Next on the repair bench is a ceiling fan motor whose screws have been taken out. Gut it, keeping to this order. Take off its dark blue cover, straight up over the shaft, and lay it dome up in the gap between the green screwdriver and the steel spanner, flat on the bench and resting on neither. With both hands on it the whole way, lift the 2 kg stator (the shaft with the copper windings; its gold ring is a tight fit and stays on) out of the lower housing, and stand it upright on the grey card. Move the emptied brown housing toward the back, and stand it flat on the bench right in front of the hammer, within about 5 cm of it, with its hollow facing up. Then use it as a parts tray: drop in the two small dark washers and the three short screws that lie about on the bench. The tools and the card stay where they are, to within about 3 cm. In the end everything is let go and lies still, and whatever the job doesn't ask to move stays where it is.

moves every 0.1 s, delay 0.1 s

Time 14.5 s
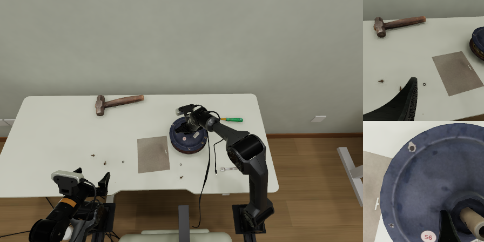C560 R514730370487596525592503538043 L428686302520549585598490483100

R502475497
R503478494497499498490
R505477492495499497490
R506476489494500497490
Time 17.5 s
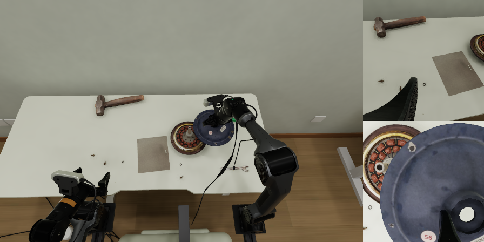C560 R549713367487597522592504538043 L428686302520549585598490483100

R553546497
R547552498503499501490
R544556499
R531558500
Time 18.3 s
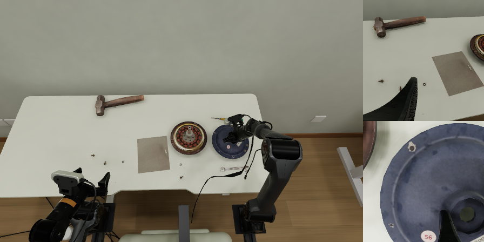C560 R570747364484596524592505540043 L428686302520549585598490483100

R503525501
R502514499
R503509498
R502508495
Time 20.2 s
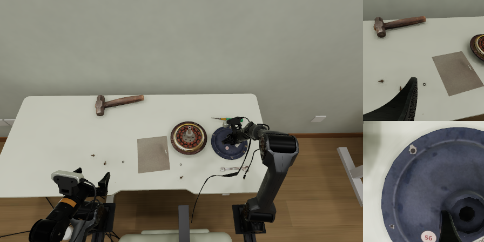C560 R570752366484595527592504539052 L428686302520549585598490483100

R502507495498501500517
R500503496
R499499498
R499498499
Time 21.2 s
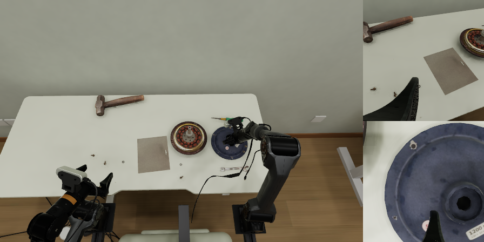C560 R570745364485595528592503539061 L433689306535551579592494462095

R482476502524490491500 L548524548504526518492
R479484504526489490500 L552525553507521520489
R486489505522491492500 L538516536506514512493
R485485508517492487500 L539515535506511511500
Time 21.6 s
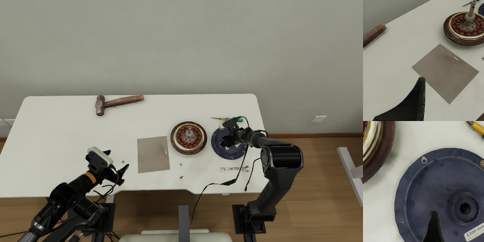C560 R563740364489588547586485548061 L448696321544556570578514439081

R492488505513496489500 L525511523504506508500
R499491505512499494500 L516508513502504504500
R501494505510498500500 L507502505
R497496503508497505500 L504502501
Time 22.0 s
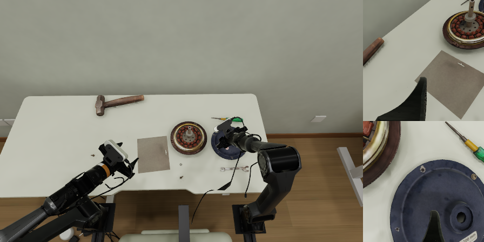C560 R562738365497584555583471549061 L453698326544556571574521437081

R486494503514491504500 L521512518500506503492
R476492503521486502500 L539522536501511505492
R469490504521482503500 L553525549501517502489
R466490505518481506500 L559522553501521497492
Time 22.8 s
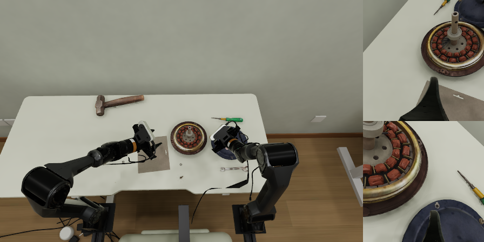C560 R549736366466563570570467564061 L482715353569557545546514412057

R464494500500478523500 L549521539492531483491
R464491501498477524500 L542519533494530485494
R464491501495474524500 L531515524496525489495
R465492498493472523500 L522511517498520492500
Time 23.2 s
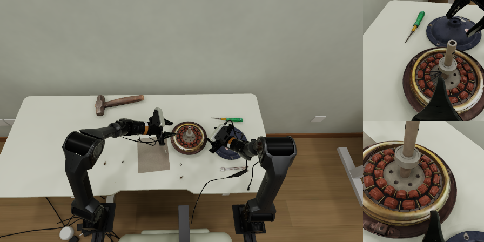C560 R538735366436552557559485579061 L498722366588545515516501401047

R468493497492470519500 L512506508498511495500
R471494495492469515500 L505502503499505497500
R477495494494473510500
R482496494495476506500
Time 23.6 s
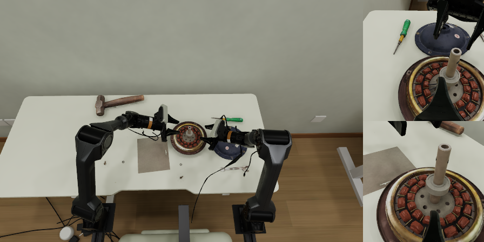C560 R529734366414541530533500594061 L501724367591542505506499400046

R489496495497485504500
R493497496498492502500 L499500502
R495498497498496502500
R496498498499497501500
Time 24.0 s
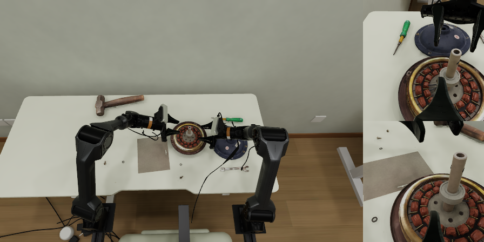C560 R527734366410540519522504597061 L501724368591541505506499400046

R496497499
R497497499
R498498499
R498499499
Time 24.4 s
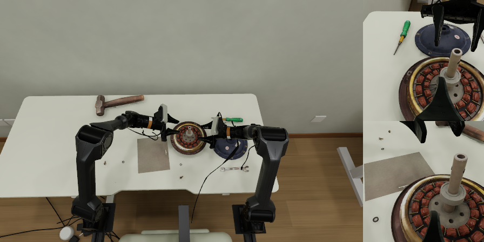C560 R527733366410539518521504598061 L501724368591541505506499400046

hold
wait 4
R494504501501501499500 L507503500
R487507503501502498500 L515506500
R477513506501502497500 L526511501
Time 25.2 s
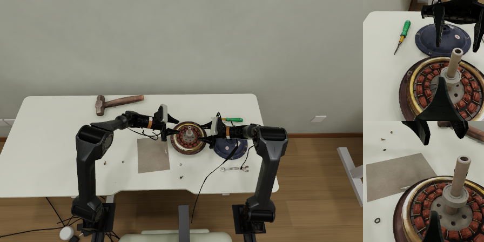C560 R525734365409539517520504598061 L502725368591541505506499400046

R471517509501503496500 L536514500
R471518510501503497500 L537516502
R474516511502503498500 L534515503
R480512510502503499500 L526512504
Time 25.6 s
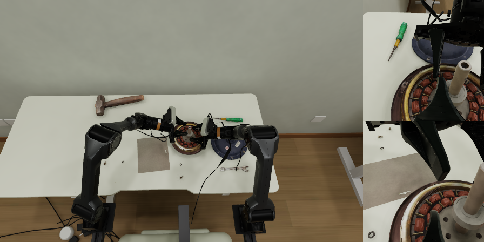C560 R514740367410541517520504598061 L514730368591541504505498400046

R486509509502502499500 L520509504
R493505507 L512506503
R498503506 L506503502
R501502505 L503502501
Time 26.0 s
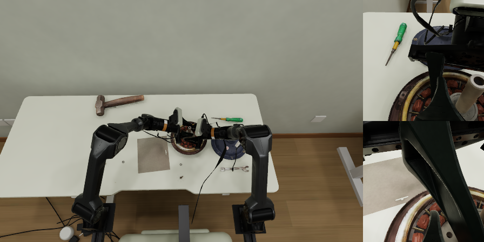C560 R511741368410541517520503598061 L517731368591541504505498400046

R502502504 L502501501
R502502504501502498460 L502501501500499501460
R502502504501502498460 L502501501500499501460
R502501503500502499460 L502501501500499501469
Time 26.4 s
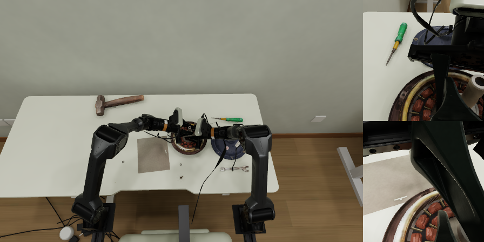C560 R511742369411542519522503597031 L518732368591541505506498400014

R500500499500500500469 L501501501500499501486
R501500499500500500469 L501501501500499501486
R501500499500500500469 L501500501500499501486
hold
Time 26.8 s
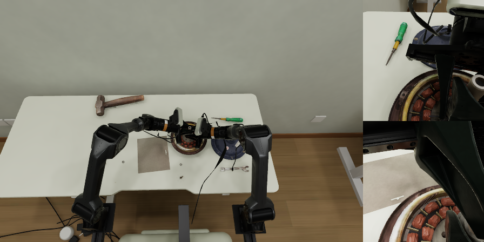C560 R511742369411542519522503597031 L518732368591541505506499400015

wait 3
R500496501 L502496501
R499491502 L502491502
R499487503 L502487503
R499483504 L502483504
R499474505 L501474505
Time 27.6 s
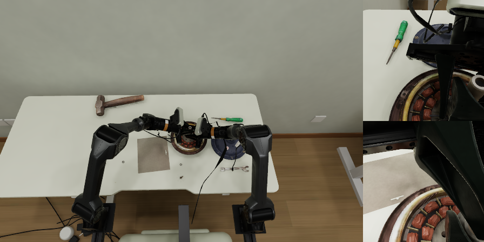C560 R511742369412543519523503597031 L518732368590544505506499400015

R498465506 L500465506
R497458505 L499459506500500497490
R496451504503498504490 L498452506500500495490
R495452506505498506490 L498453506503500494490
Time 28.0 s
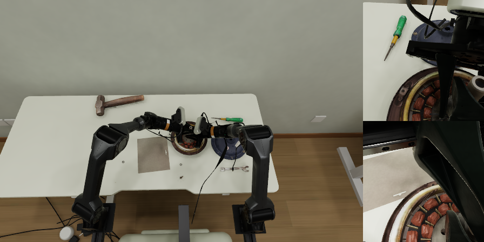C560 R512740368415549517524508597031 L519730368588548503507494400015

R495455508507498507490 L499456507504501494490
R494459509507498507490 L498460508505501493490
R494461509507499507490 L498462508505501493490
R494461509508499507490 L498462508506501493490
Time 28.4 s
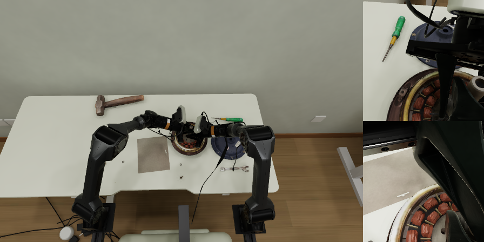C560 R512739368415550516524509597031 L519729367588548503507494400015

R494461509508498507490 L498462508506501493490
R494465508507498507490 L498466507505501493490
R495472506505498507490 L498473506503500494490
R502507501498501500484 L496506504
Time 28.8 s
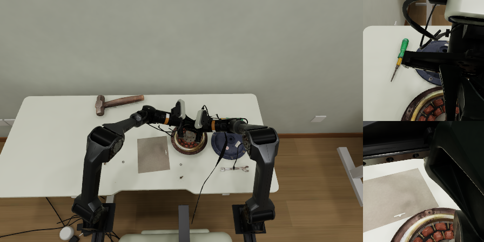C560 R510722372409538520521499598001 L520709369593536503503502400000

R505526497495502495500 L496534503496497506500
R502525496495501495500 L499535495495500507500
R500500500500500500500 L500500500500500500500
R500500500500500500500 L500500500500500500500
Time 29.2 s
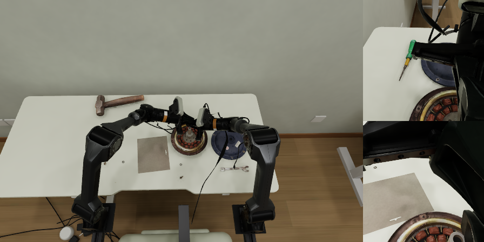C560 R511724372410539520522500598000 L518715373592540508509499400000

R500502500 L500502499
hold
R506499498 L494499498
R513497497 L488497498
R522496493499500499514 L479495495
R531495491498500498506 L472491494500502501500
R531506488498499498525 L473500489501504501520
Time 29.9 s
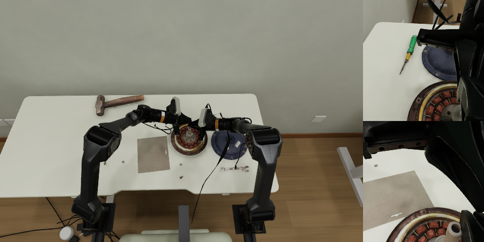C560 R516724371411540520523500597007 L512716373591541509511498401000

R526517487498499499522 L477511485501504500520
R520525486499499499535 L484520483501504500527
R516530486499499499523 L489523484501504500516
R512527488498499499522 L494517488501503499515
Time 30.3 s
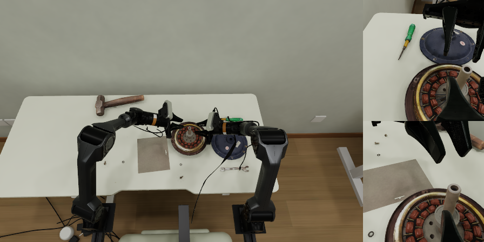C560 R523730367412542520522501598050 L505722369590543507509499400033

R509522491498499500512 L496515490500503498509
R506512495499500501506 L498508493
R503505497 L499502495
R502501498 L501498496
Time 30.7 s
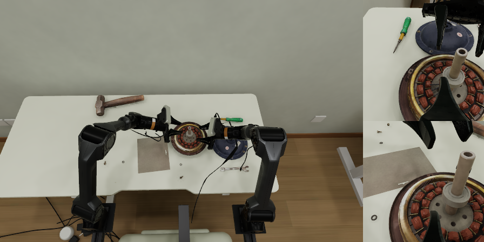C560 R525736365412543519521501598062 L504727368590543506507499400042

R501500498 L501497496
R501500498 L502497496
R501500498 L502497496
L501498496
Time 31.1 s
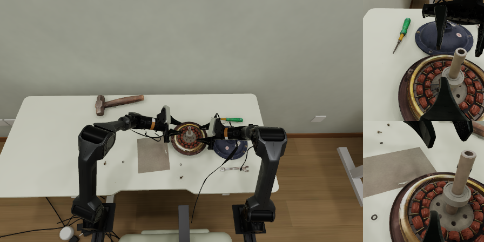C560 R525735365411543519522502598062 L504726367591542505506499400042

L501499497
hold
hold
hold
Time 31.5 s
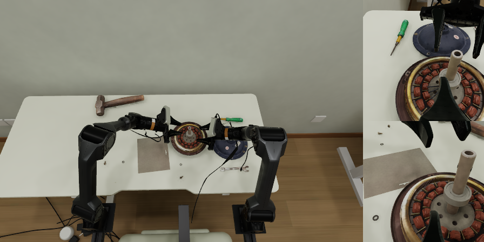C560 R526735365411542519522502598062 L504726366591542505506499400042

R491505503 L510504501
R482510505 L519508502
R471514509 L531513504
R461517511 L540515505
R466514511 L536513505
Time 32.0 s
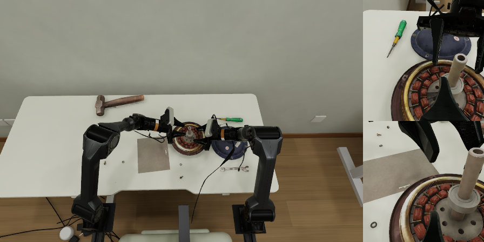C560 R518740366411541518522504597062 L512730366591541503505497400042

R473511510 L528511505
R485506508 L516506506
R493503507 L508502506
R498500505 L503499505
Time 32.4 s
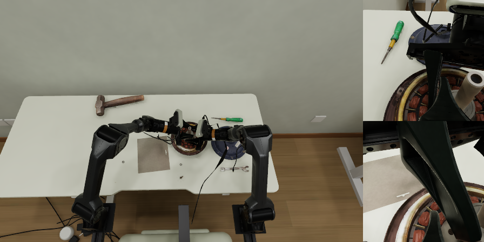C560 R512743367411542518522505597062 L518733367591541503505498400042

R498500505 L502499504
R499499505502500499460 L503499504501498501460
R499499504501500499460 L502499503501499501460
R499500502501500499460 L502499502501499501474
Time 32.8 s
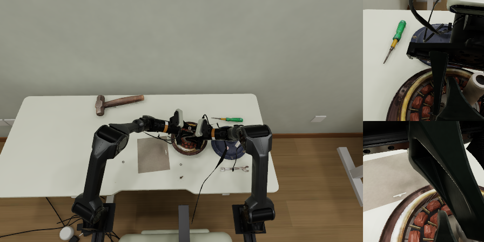C560 R512743369411542519523503597031 L518733368591542505506499400014

R499500500500500499469 L501499500500500500486
R500500500500500499469 L501499500500500500486
R499500500500500499469 L501498500500500500486
hold
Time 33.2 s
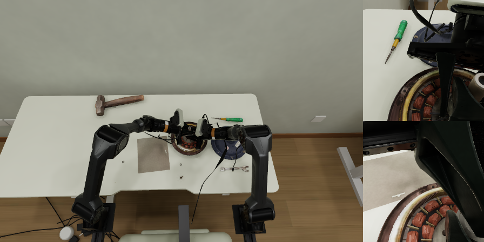C560 R512743369411542519523503597031 L518733368591542505506499400015

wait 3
R500497501 L501496501
R499494502 L501492501
R499491502 L502490502
R499488503 L502487503
R499485504 L502484503
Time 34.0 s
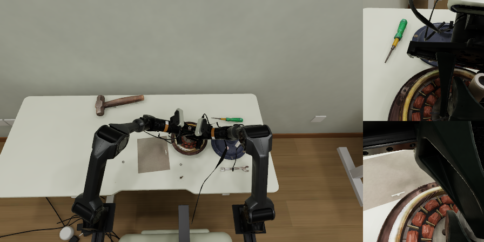C560 R512743369413545519523504597031 L518733368590543505506498400015

R498482504502499502490 L502481503
R498482504502499503490 L502482503
R498483503503499504490 L501482503
R498483503503499504490 L501482502501500497490
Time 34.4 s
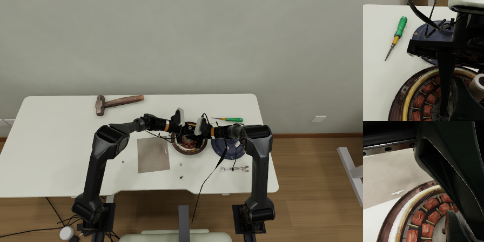C560 R512743369414547519523505597031 L518733368589545505507497400015

R498483503503499504490 L501482502501500497490
R498483503503499504490 L501482502501500497490
R498483503503499505490 L501482502501500496490
R498483503503499504490 L501483502501500496490
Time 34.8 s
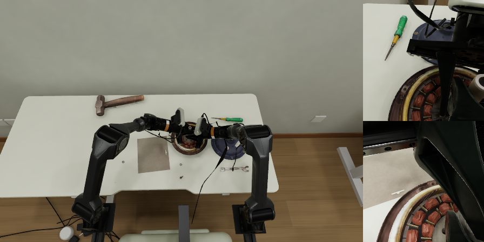C560 R512743369414547519523505597031 L518733368589546505507497400015

R498484503502499504490 L501483502501501496490
R497485502502499504490 L501484502501501496490
R497486502502498504490 L501486502501501497490
R497487502503498504490 L502487502502501497490
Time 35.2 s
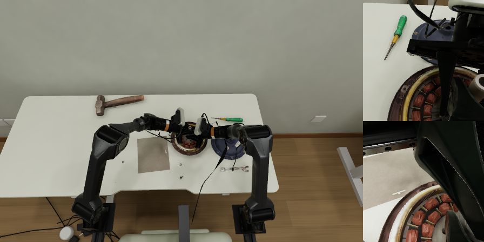C560 R512742369414547518523505597031 L518733368589546505507497400015

R497489502503499504490 L502488501502501497490
R497490501503499504490 L502490501502501497490
R497492501502499503490 L502491500502501497490
R498493500502499503490 L502493500
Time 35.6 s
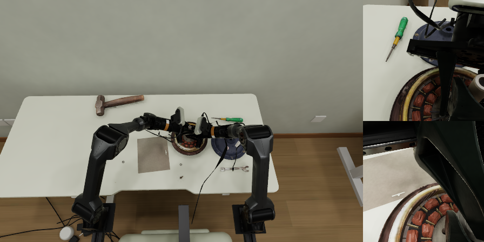C560 R512741369413546519523504597031 L518731368589546505507498400015

R498495500 L502494499
R498497499 L502496499
R498498499 L501498499
R498499499 L501499499
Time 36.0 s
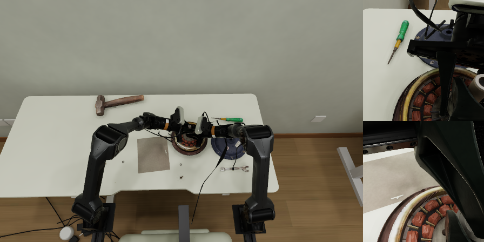C560 R512740370412544519522503597031 L518730369590544505507498400015

hold
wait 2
R500495500 L501494500
R500489500 L501488500
R500484501 L501484500
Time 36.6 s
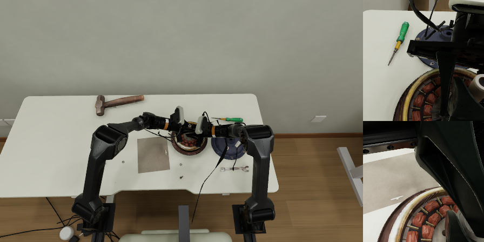C560 R512738370412543519522502597031 L518728369590543506507499400015

R500482500 L501481500
R500483500 L501482500
R499485500 L501484500
R499491500 L501491500
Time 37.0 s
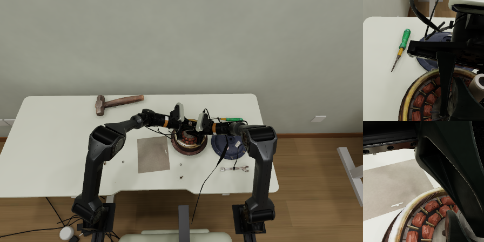C560 R512732370412543519522502597031 L518723369590543506507499400015

R499496500 L501496500
hold
hold
hold
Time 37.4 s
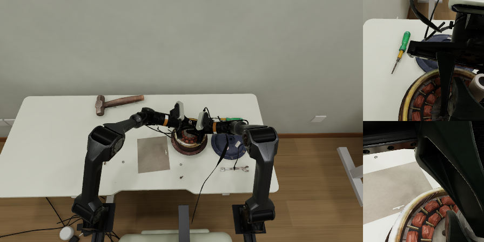C560 R512731370412543519523503597031 L518721369590543505506498400015

hold
hold
hold
hold
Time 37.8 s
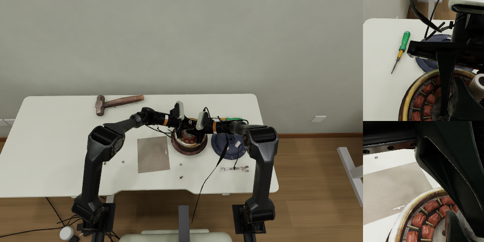C560 R512731370412543519523503597031 L518721370590543505506498400015

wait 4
R491502496500498499490 L493501497500498501490
R483502492500497499490 L484501493500497501490
R471501487500495499490 L472503488500495501490
R463502483500494499490 L464503485500494500490
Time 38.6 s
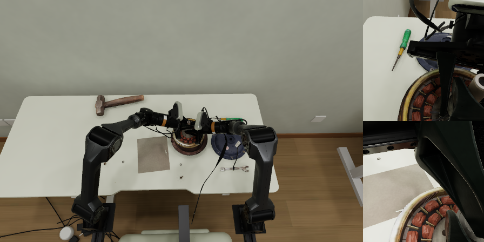C560 R508730368411543516520504598031 L514721368590544508510498400014

R458503482500493499490 L459503483500493499490
R456503481500493499490 L457503483500493499490
R456503481500493499490 L456503482500492499490
R455504480500493499490 L456504481500493499490
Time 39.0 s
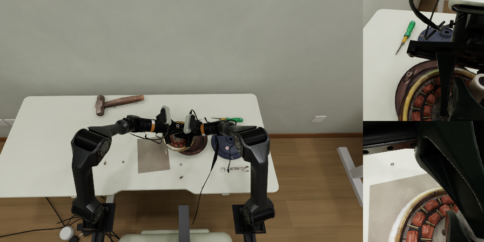C560 R494730363410544509511503599031 L500720363588544516518499402014

R455505480499493500490 L456505481499493499490
R455506480499493500490 L456505481499493499490
R456506480499493499490 L456504481499493498490
R456505480499493499490 L456503480499493498490
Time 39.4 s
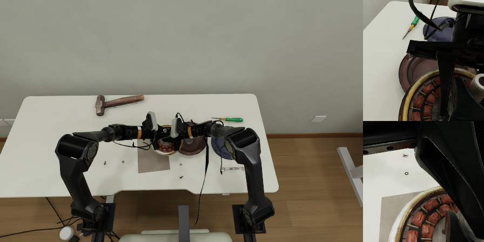C560 R479730357410543500502502600031 L486720357586545524527499404014

R459511482499494499490 L459509481499494497490
R463517483499494499490 L463514482499494497490
R476529489499496499490 L476524487499497497490
R486536493 L487531490499499497490
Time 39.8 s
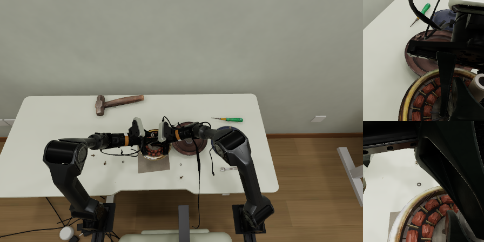C560 R467733352410543493494502600031 L473723353584545531535500406014

R495538497 L496532494500501497490
R498537498 L499531494500501496490
R499531498 L500525494499501496490
R499526498 L500520494499501496490
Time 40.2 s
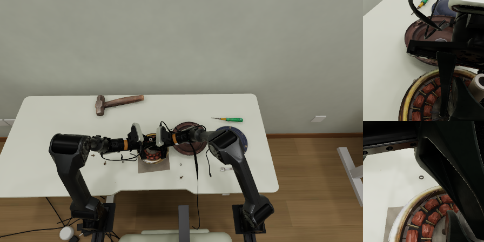C560 R466743351410543493494502600031 L472733352583546531535500406014

R500521497 L500515493499501495490
R500519497 L500512493499501495490
R500514497 L500508493499501495490
R500510497 L500504493499501495490
